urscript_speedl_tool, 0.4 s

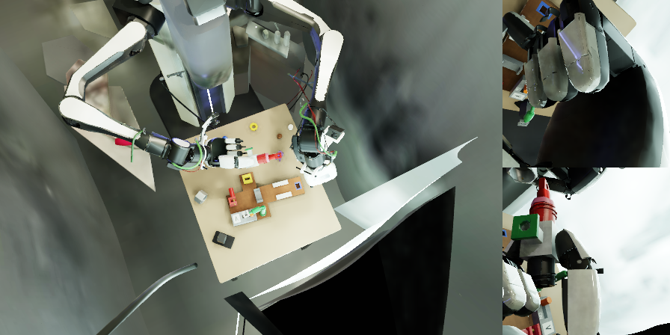R 1 1284 396, 79 14 -59, -17 -89 -43, 30, tips 43 101 66, 46 45 72, 22 75 5, 35 74 -9, 46 75 -28. L 158 1282 418, -64 69 35, 45 70 -55, 37, tips 39 -105 73, 39 -42 75, 22 -73 14, 36 -74 -2, 51 -73 -16. Camera 1452, 0 96 28, 100 0 0

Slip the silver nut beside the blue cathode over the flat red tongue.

speedl(in_tool([0.002, 0.002, 0.003, 0.00, 0.03, -0.01]), a=5) # right
rq_move(214) # right
set_thumb([0.000, 0.000, 0.000]) # right
set_index([0.000, 0.000, 0.000]) # right
set_middle([0.000, 0.000, 0.000]) # right
set_ring([0.000, 0.000, 0.000]) # right
set_little([0.000, 0.000, 0.000]) # right
speedl(in_tool([-0.042, -0.053, -0.041, 0.20, 0.31, 0.04]), a=5) # left
rq_move(197) # left
set_thumb([0.000, 0.000, 0.000]) # left
set_index([0.000, 0.000, 0.000]) # left
set_middle([0.000, 0.000, 0.000]) # left
set_ring([0.000, 0.000, 0.000]) # left
set_little([0.000, 0.000, 0.000]) # left
